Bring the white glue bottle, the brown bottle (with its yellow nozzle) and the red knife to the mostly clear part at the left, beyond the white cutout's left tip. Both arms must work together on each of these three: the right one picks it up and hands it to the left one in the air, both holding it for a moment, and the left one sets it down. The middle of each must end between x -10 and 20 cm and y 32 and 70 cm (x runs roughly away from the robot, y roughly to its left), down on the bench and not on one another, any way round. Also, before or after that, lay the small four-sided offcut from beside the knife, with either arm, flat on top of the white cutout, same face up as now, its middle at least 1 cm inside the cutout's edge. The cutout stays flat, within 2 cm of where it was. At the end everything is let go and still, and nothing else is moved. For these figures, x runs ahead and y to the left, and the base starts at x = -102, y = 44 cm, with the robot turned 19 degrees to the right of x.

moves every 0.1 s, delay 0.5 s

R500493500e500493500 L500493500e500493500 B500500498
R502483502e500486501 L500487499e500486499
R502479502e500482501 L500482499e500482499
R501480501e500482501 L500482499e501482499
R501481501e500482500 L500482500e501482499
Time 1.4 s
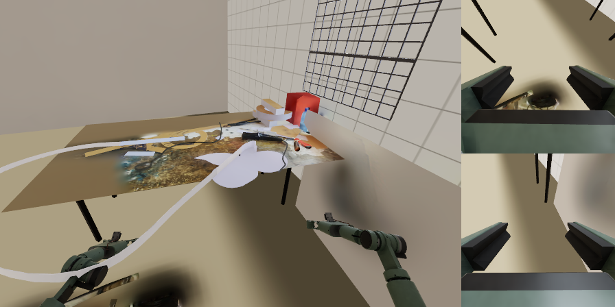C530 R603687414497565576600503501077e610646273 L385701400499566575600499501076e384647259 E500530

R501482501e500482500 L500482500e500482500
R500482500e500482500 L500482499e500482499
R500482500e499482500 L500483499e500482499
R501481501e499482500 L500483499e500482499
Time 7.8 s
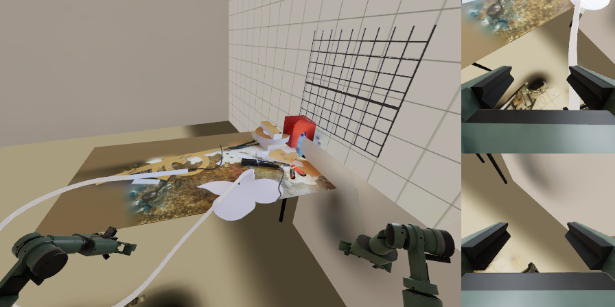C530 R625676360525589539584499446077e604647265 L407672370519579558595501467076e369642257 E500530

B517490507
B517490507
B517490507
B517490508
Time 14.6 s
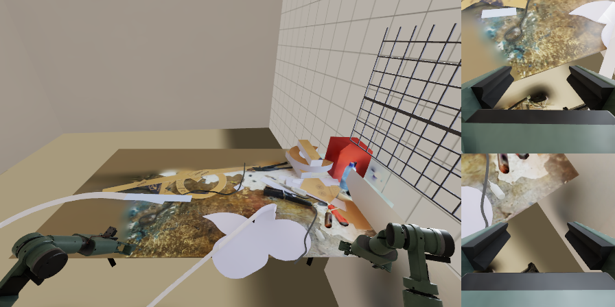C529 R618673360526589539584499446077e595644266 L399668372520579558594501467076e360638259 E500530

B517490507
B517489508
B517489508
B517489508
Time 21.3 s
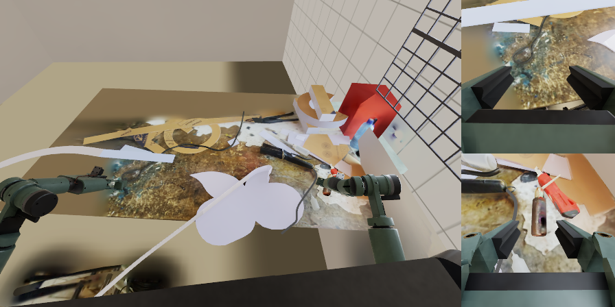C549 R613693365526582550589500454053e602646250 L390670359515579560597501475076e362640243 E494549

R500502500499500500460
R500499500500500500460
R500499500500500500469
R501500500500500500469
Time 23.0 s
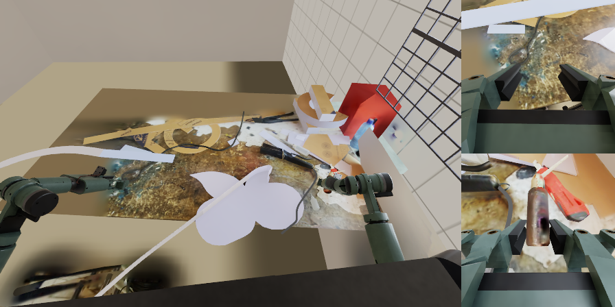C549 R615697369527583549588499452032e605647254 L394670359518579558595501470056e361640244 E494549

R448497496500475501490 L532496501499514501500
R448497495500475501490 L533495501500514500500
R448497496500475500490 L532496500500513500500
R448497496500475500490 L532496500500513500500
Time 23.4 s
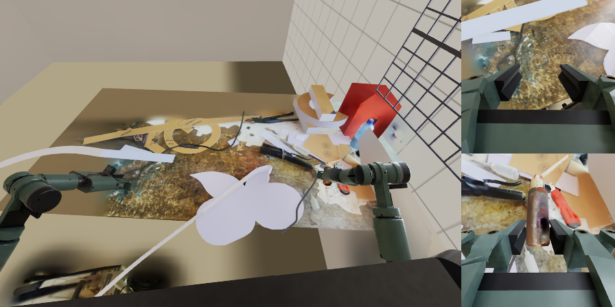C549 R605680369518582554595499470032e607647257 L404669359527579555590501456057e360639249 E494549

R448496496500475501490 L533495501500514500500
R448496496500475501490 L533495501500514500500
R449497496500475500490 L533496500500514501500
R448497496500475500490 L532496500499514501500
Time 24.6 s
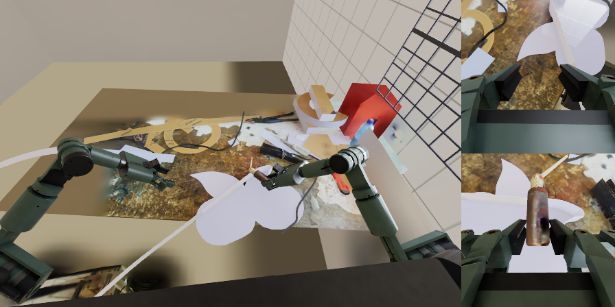C549 R537677363457582537565500576033e615644278 L446666359552581527545501411057e365632279 E494549

R454495497500479501490 L521496500500509501500
R460496497499481501490 L516497501500507500500
R467497497500484500490 L514497500500506500500
R472497497500487500490 L514497500500505500500
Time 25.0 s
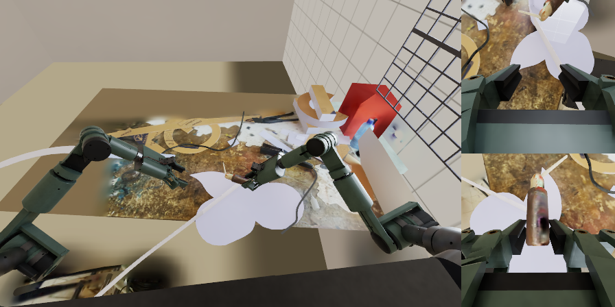C549 R516676361447583518531500595032e607640295 L460665359556581516526501403057e372629289 E494549

R485497499500493500490 L508498500
R496498500 L502499500
hold
hold
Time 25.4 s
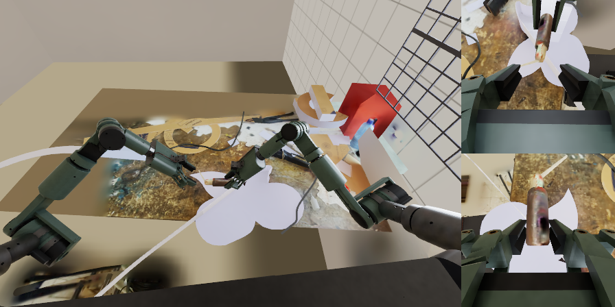C549 R497675360443582500500500600032e596634308 L469664359557582508513501401057e377626296 E494549

L509506499
L517513498
L521517498499501500500
L522519499
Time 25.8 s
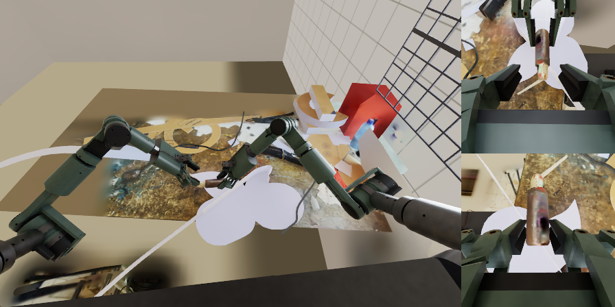C549 R491675359444582494490500600032e590631312 L472663359557582506510500401057e380625298 E494549

L517518500
L512515500
L506508500500500500460
L502501500500500500460
L500499500500500500460
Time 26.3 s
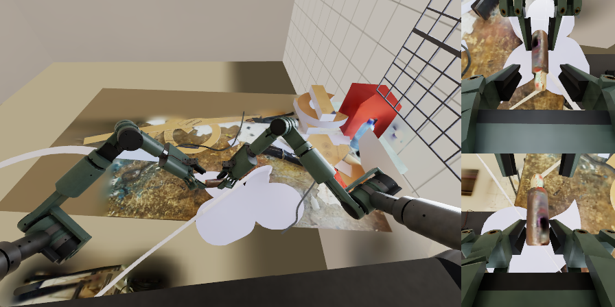C549 R491675359444582494490500600032e590631312 L479669358557582505509499400057e384626298 E494549

L500499500500500500470
L500500500500500500470
L500500500500500500470
hold
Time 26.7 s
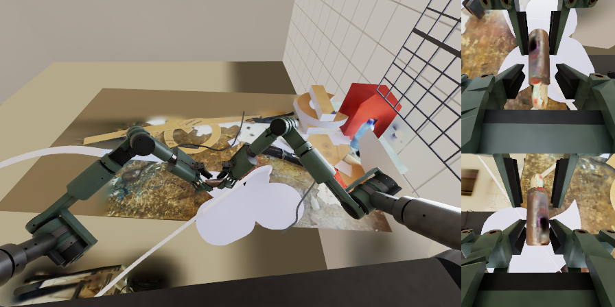C549 R491675359444582494490500600032e590631312 L483674358557582504509499400040e388627297 E494549

hold
hold
hold
hold
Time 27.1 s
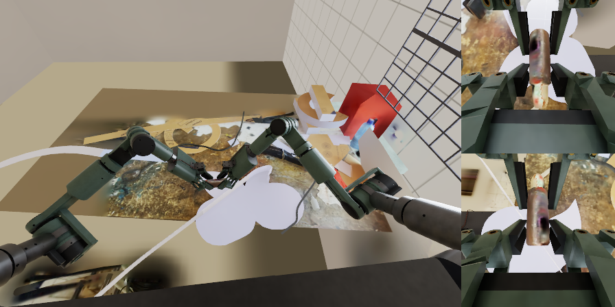C549 R492675359444583494490500600032e590631312 L483674358557582505509499400031e388627297 E494549

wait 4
R500500500500500500530
R500500500500500500530
R500499500500500500527
R500499500500500500510
hold
hold
hold
R506490501
R513481501
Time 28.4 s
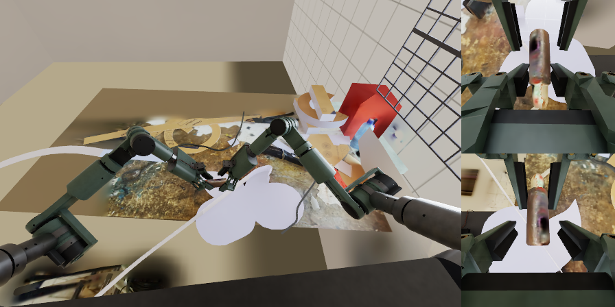C549 R492675359444583494490500600060e590631312 L483674358557582505509499400031e388627297 E494549

R530481504500505500500 L487499499
R544484505499510499500 L475499498
R554497506499515499500 L459502502500496500490
R559509506500518499500 L447504506500492500490
R560511506500519499500 L441507513500487500490
R560513505499519499500 L439508519500483501490
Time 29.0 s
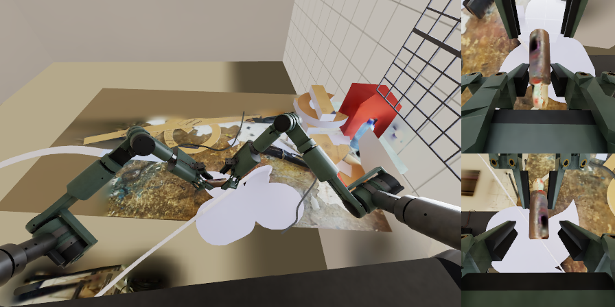C549 R495670359443582495492500600061e594631312 L482674358557582505509500400031e387627296 E494549

R560512505499519499500 L439509521500482501490
R560512505499519498500 L440509521500482500490
R560512506499518498500 L443513520500483500490
R560512505499519499500 L446517519500484500490
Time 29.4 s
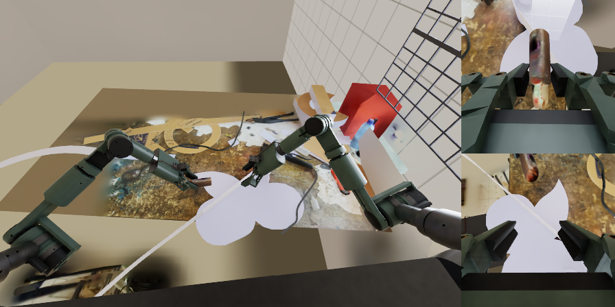C549 R518669361445583507515502599061e609635304 L464675360557582509517500401031e375629291 E494549

R560511505499519499500 L463529512500488500490
R560511505499519499500 L478540506500493500490
R561512505499519499500 L491541502
R560512504499519499500 L498538500
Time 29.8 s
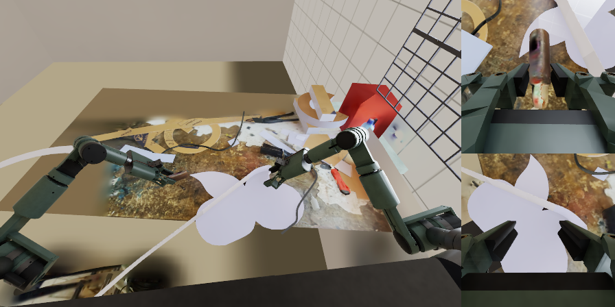C549 R544674364450584521543502590061e624639290 L439679369552582524542500409031e364631281 E494549

R560511505499519499500 L500527500
R560511505499519499500 L501516500
R560510505499519498500 L500508500
R559511504499519498500
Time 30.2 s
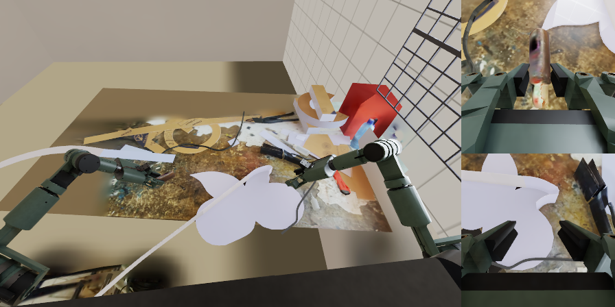C549 R569678367459585534567503574061e635639276 L424693374547582532555500417031e361633274 E494549

R559510505499519499500
R558510505499518499500
R551509505500516499500
R544508504500514499500
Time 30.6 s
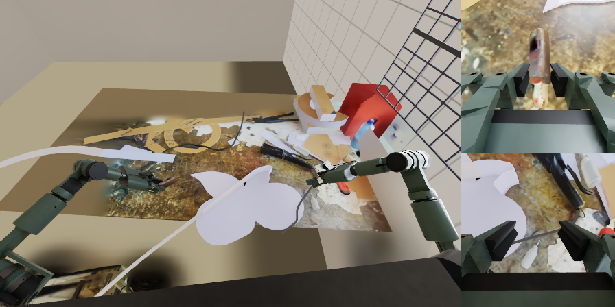C549 R595683369472586543586502552061e641638265 L423703374547582532556500417031e363635272 E494549

R536506503499511499500
R530505502499510500500
R516502501500506500500
R504500500
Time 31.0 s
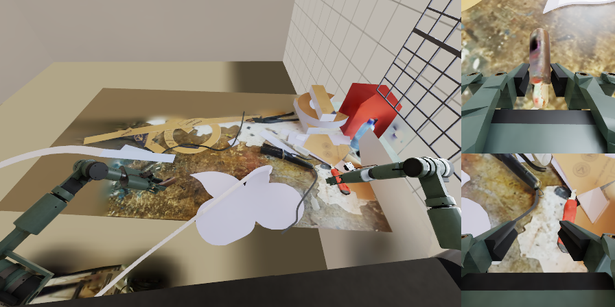C549 R617687371485587547596501529061e644637259 L424703375547582532556500417031e363635272 E494549

hold
hold
hold
R499509506 L500499500500500500525
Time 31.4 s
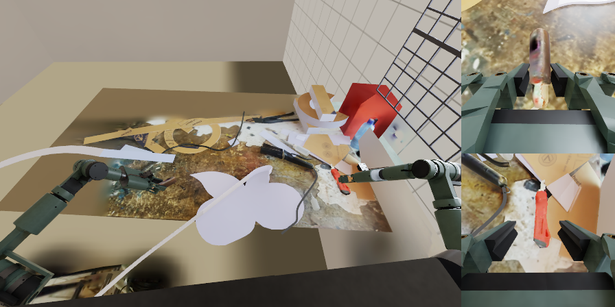C549 R634690373495587549600500509061e644636258 L424703375547582532556500417031e363635272 E494549

R498519511 L500499500500500500525
R497525511 L500499500500500500523
R497526510 L500499500500500500508
R499522505 L498487499
R499516501 L497475498
R500508500500500500460 L495464496
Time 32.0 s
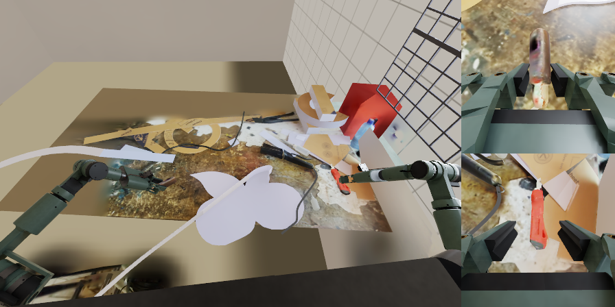C549 R635693374496587549600500508061e644637258 L424703375547582532556500417039e363635272 E494549

R500501500500500500460 L493456496
R500499500500500500460 L494463497
R500499500500500500462 L495474497
R500500500500500500462 L498485499
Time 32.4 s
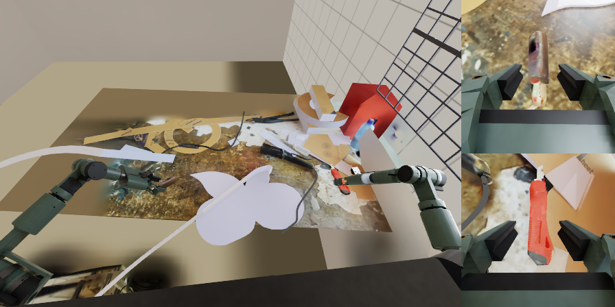C549 R634703378496587549600500508061e640638259 L424700374547582532556500417054e362634272 E494549

R500500500500500500462 L499496501
hold
hold
hold
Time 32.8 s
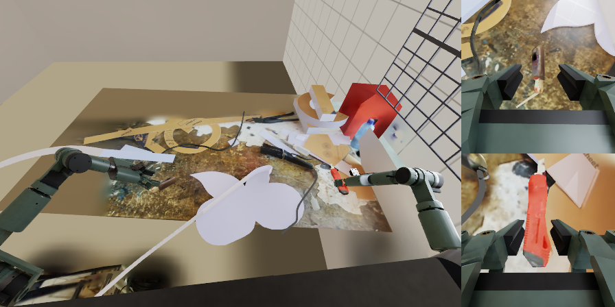C549 R634705377496587548600500508039e640639259 L421686372547582532556500417054e358632273 E494549

hold
R500488500 L504497499500501500507
R500476500 L508496498500502501507
R499464500 L509496497500503501506
R499455500500499500490 L509496497
R483458499501494500490 L512495497500503500500
R467464496500489500490 L515494496500505501500
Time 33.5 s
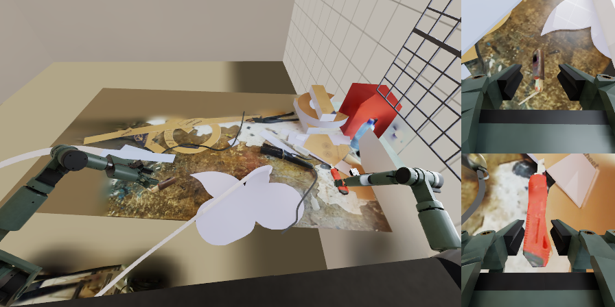C549 R634704377496587548600500508039e640638260 L421683372547582532556500417054e357632273 E494549

R453477494500485500490 L517493496499505501500
R444490493500482500490 L519492495499505501500
R440495493500481500490 L521491495500506501500
R440496492500481500490 L522491495500507501500
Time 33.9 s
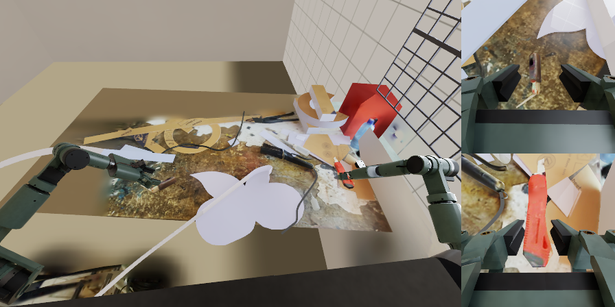C549 R633688377495587549599500510039e644637262 L424681371548582530553500415059e358631275 E494549

R440497492500481500490 L522491495500506501500
R440497492500481500490 L522491494500506501500
R439496492500481500490 L522491494500507501500
R439496493500482501490 L523490495500507501500
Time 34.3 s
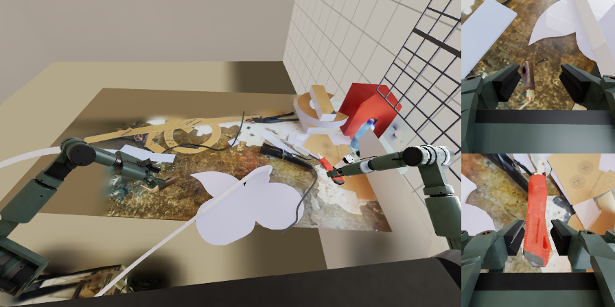C549 R612680375484587546594500533039e644637267 L432679369549584526546500411059e361630279 E494549

R439496492500481501490 L523490495499506501500
R440496492500481500490 L522491494499506501500
R439496492500481500490 L522491494500506501500
R440496493501481500490 L522491494500506501500
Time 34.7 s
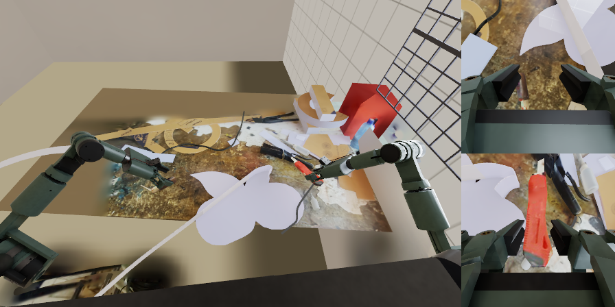C549 R586679371471587539581500559039e638638274 L441675366550584521537501407059e365629284 E494549

R440496492501482501490 L522491495500506501500
R439496491500481501490 L522491495500506501500
R439496492500481500490 L520491495500506501500
R439496492500481500490 L518492496500506501500
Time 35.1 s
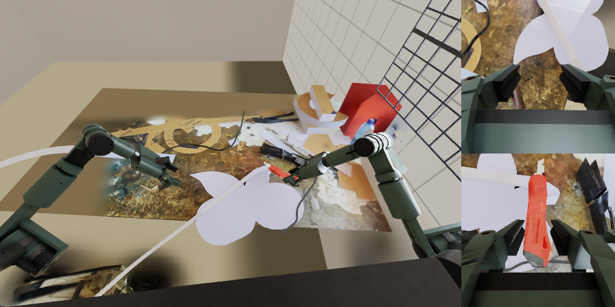C549 R560678368461587529560500580039e629639285 L451671364550585515528501404059e370628290 E494549

R440496492500481500490 L516493496500505501500
R441495493500482500490 L514493496499504500500
R448496493499484500490 L511495497
R455496494500486500490 L509496498500502501500
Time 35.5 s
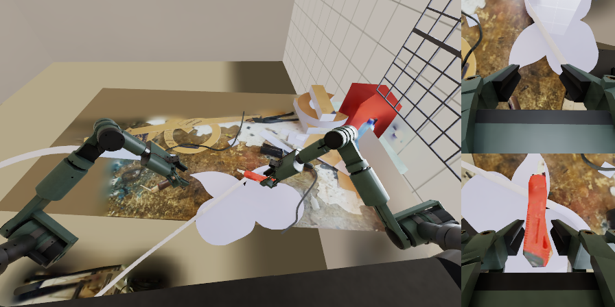C549 R534677365454587517535500594039e616638296 L460668361550586511520501402059e376626295 E494549

R463497495500489500490 L508497498500503501500
R468498495500491500490 L508496499
R482498497500495500490 L504497499
R495497500
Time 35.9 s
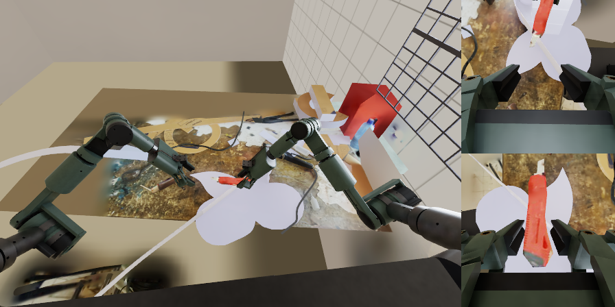C549 R509676361451587504507500600039e600634308 L467665359550586507513500401059e380624299 E494549

hold
hold
hold
L507507499
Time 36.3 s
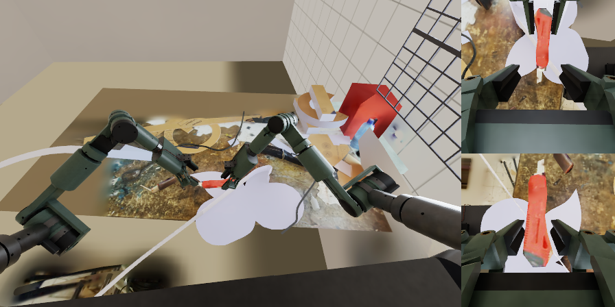C549 R495676359451587496492500600039e589630313 L470664359550587505510500401059e382623301 E494549

L515514497
L519518496500501500500
L520520496
L516518498
L511515500
L505507500500500500460
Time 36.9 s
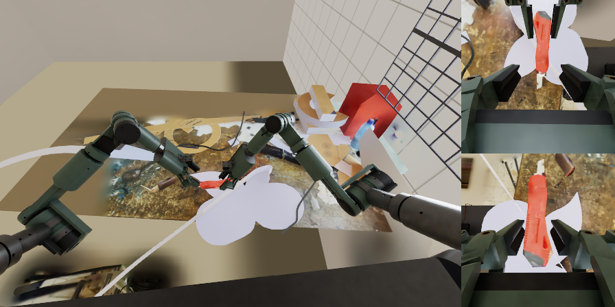C549 R493675359451587495491500600039e588629314 L472665358549587505510500400059e384623301 E494549

L501501500500500500460
L500500500500500500460
L500500500500500500471
L500499500500500500472
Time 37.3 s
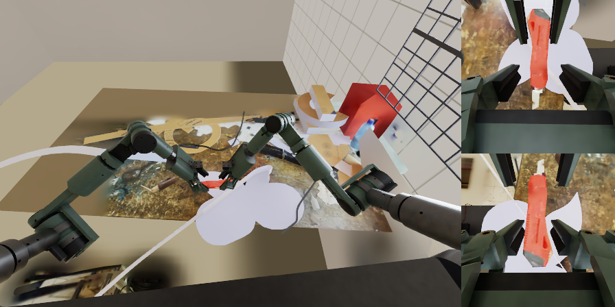C549 R493675359451587495491500600039e588629314 L480673357549587504509500400059e389625299 E494549

L500499500500500500472
hold
hold
hold
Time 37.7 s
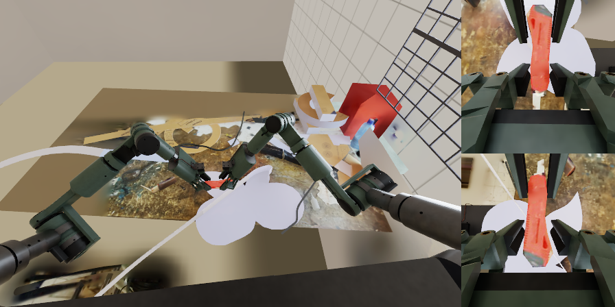C549 R494675359451587495490500600039e588629314 L480675357549587504509500400030e390625299 E494549

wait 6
R500500500500500500525
R500500500500500500525
R500499500500500500523
R500499500500500500508
hold
hold
hold
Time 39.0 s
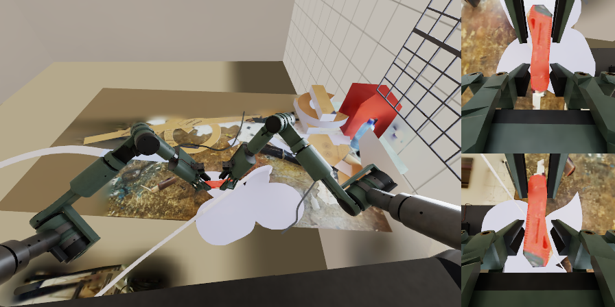C549 R494675359451587495490500600047e588629314 L480675357549587504509500400030e390625299 E494549

R506490500
R512479501
R529479506499503499513 L488499498
R544482511499506497513 L476499497
R553494514499508496511 L461502507500497500490
R557505515498510495500 L451504516500494500490
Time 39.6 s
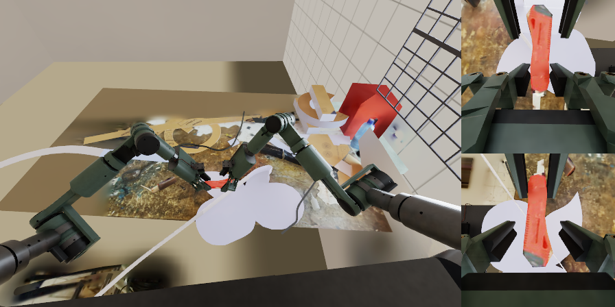C549 R494675359451587495490500600063e588629314 L480675357549587504509500400030e389626299 E494549

R559508516498511494500 L449506527500490500490
R560508516498511494500 L450507537500487500490
R559508516498511495500 L452507540500486500490
R559508516498510495500 L452507540500485500490
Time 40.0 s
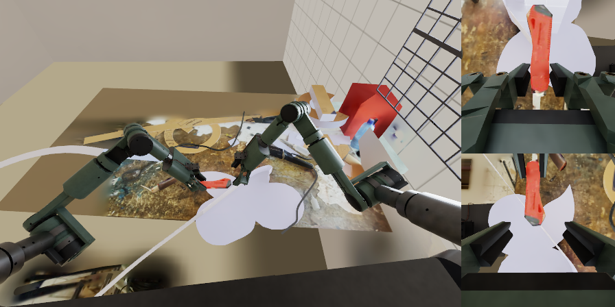C549 R508667362453588497496501600073e595628316 L474675357549587505510500400030e385626297 E494549

R559508516498510494500 L452506541500485500490
R559507516498511494500 L452506541500486500490
R559507515498511495500 L455511539500487500490
R560508516497511495500 L457516536500487500490
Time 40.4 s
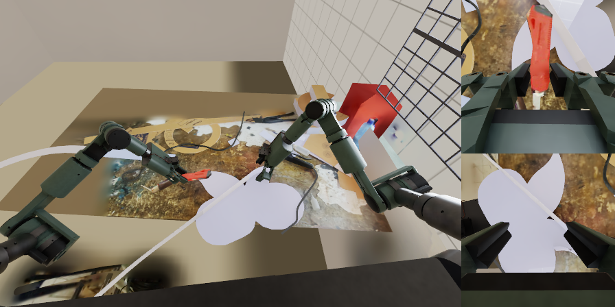C549 R533670368460592501513505599074e609629315 L452678370548587512525500403030e374625296 E494549

R559508516497511494500 L471528524500491500490
R559507515498511494500 L484537514500496500490
R559507515498511494500 L493539506
R559507516498511494500 L499537501
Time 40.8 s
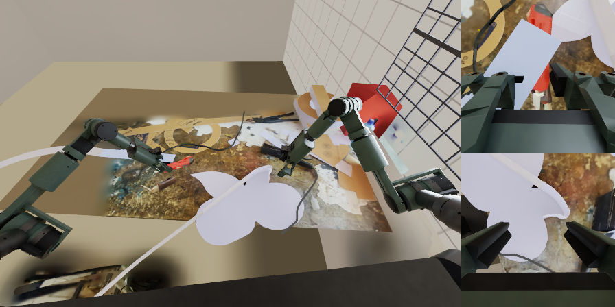C549 R558673375468595504528505596074e622627314 L432682387544587522545499411030e369623296 E494549

R559507516498511495500 L501526500
R559507515498511495500 L501516500
R559507515498510494500 L499508500
R559507515498510494500
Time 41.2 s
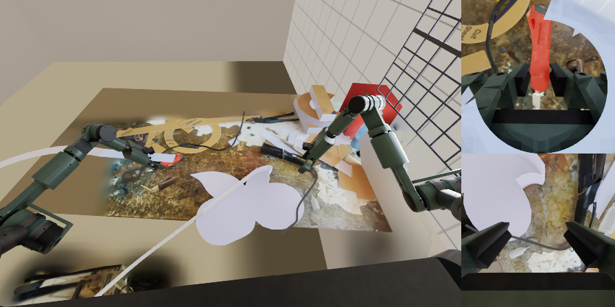C549 R580676381476597505542506590074e631624314 L420693396541587527555500416030e369622298 E494549

R558507516498511495500
R558508516498511495500
R552515515498509495500
R546521514498508496500
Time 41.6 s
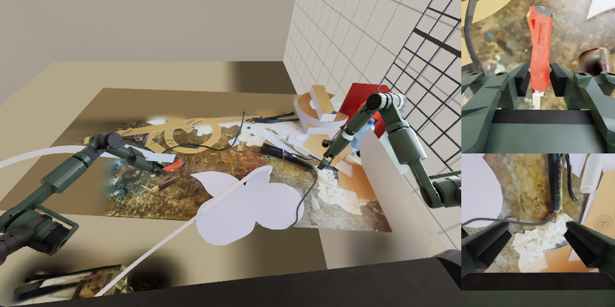C549 R609681388486599504559505581074e641619314 L420705397541587527555500417030e372623298 E494549

R532528513499505498500
R520536510
R511531507
R506523505
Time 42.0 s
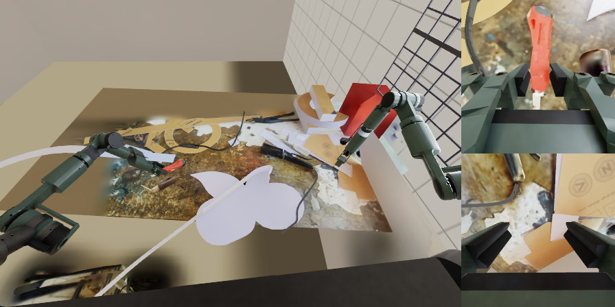C549 R634685395495600503571502570074e646614317 L420705397541587527555500417030e373623298 E494549

R503511503
R500502501
hold
hold
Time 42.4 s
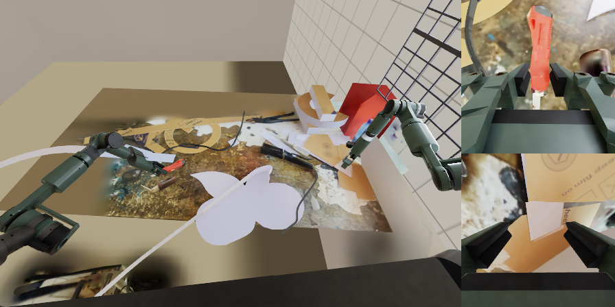C549 R647698400497600502575501566074e645610321 L420705397542587527555500417030e373623298 E494549

hold
hold
R502507502500498500500 L500500500500500500529
R504515504500496499500 L500500500500500500529
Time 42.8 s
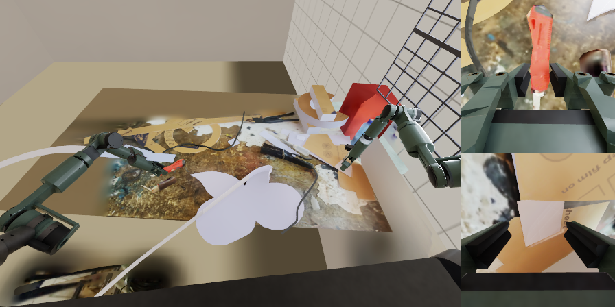C549 R648702401497600502576501565074e643610323 L420705397542587527555500417030e373623298 E494549

R503514503 L501499500500500500526
R500511501 L500499500500499500509
R500509500 L498488498
R500508501 L497475497
R500505501 L495463496
L492456496
L494463497
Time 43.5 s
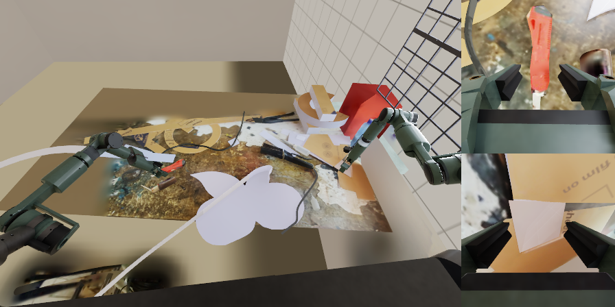C549 R649707402498600502573500568074e641609325 L420705397542587527555500417056e373623298 E494549

L495474498
L498486499
L499496500
hold
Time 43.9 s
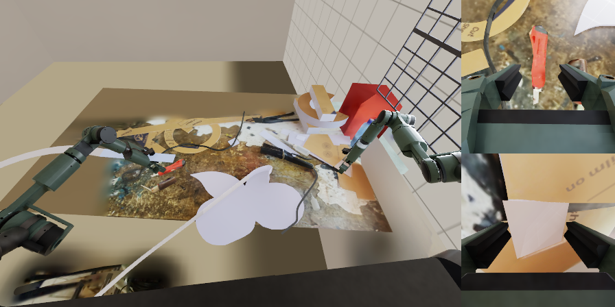C549 R649710402498600502573500568075e640609326 L420692396542586528555500417056e369623297 E494549

hold
R500499500500499500496
hold
R500499500500500500495
